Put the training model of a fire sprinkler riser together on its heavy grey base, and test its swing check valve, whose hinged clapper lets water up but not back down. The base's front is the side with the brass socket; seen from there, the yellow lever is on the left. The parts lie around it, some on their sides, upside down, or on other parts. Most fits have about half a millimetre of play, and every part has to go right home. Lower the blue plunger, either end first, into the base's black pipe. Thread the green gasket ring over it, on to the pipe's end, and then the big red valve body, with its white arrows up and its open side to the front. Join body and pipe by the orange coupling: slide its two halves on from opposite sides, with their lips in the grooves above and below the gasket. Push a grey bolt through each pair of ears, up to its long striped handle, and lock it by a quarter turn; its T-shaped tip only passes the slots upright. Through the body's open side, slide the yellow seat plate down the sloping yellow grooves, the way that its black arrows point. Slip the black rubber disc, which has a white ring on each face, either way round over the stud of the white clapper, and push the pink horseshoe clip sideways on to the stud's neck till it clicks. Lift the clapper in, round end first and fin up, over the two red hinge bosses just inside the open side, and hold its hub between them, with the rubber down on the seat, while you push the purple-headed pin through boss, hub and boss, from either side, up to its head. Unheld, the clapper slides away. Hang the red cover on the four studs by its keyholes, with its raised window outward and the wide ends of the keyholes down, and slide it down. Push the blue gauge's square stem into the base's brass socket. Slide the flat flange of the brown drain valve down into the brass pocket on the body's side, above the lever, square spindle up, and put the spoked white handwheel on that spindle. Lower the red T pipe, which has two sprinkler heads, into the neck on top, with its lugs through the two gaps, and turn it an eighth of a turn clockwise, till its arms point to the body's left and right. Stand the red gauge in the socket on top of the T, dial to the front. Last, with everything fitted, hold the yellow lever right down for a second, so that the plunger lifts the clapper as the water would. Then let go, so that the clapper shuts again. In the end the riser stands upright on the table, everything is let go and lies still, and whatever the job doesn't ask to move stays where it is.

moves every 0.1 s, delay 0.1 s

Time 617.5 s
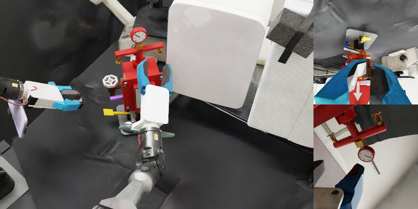C551 R500690437496482598407464490061 L441733440561570537449500586012

R516529485495502485500 L519522511499503502495
R514527488495502485500 L521523511499504502500
R515529490494502484500 L523525512499504502494
R517533492493503484500 L525525512499504502495
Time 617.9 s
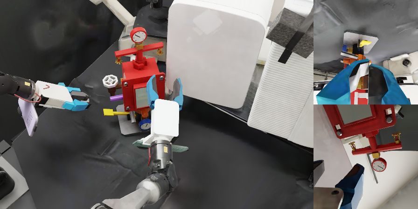C551 R506699433497489599403476495061 L445740444559573534450500587003

R517532493493502486500 L524523511499504502500
R518531494493502487500 L523522510499503502500
R517527494493502488500 L521519509499503501500
R515524495494502489500 L519514509
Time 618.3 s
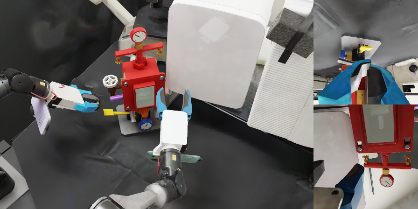C551 R513709430500499600400491500061 L452749448558576530453500588000

R513520495495501490500 L517510508501503500500
R508514497497500494500 L513504505
R507512497497500495500 L512503504
R506509498498500496500 L511503503500502499500
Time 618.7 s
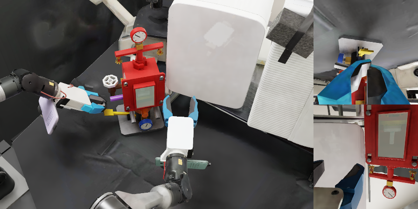C551 R517715429502505600400500502061 L456754450557577529455500589000

R507508498498500496500 L511504503
R507507498498501496500 L511503503500502500500
R506506498498501496500 L510503504
R507506498498501496500 L509502504
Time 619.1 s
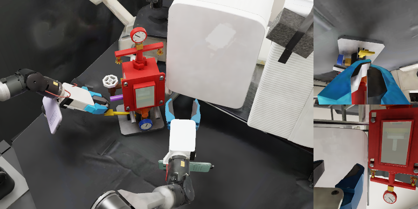C551 R519717428503508600400503502061 L458756451557577527456501590000

R508508498498501496500 L509503503
R508508499498501497500 L508502502
R506506499 L507500501
R503503500 L506498500
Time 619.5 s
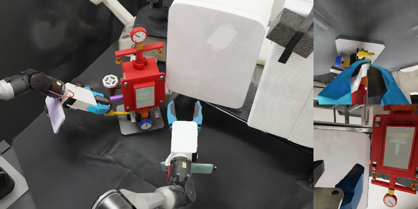C551 R520719427504510599400507503061 L460758452557578527456501590000

R502502500 L505497499
R502501500 L505497499
R502501500 L504497499
R502501500 L504498499
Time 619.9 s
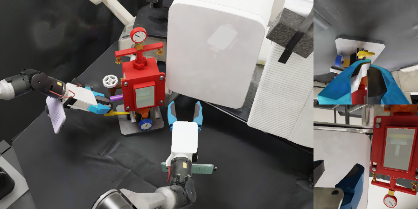C551 R521719427504510599400507503061 L460758452557577527456501590000

L502499500
hold
hold
hold
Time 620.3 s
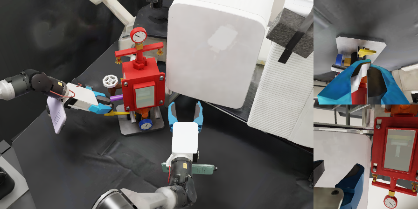C551 R521720427504510599400507503061 L461757452558577527457500590000

hold
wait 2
R481488505502497501483
R463476509503494502483
R449465511505492504474
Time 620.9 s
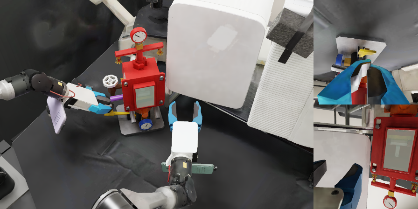C551 R517719429501511599400508500046 L461757452558577527457500590000

R445456509508492505482
R446455509509493506475
R446457509508492506482
R453463510507493505481
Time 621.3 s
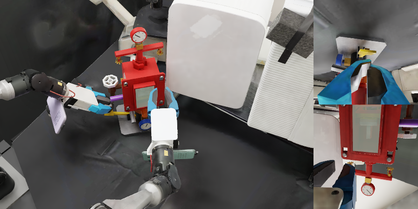C551 R498707434490503599401505490012 L461757452558577527457500590000

R460467510506493504488
R464471511505494504500
R468474514504495503500
R472479516503496503500
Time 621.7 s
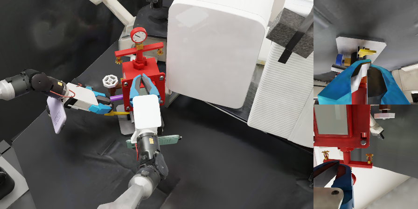C551 R484697439482497598402503482000 L461757452558577527457500590000

R480486515502497502500
R485491514
R487493513500499502500
R488494511500499502500
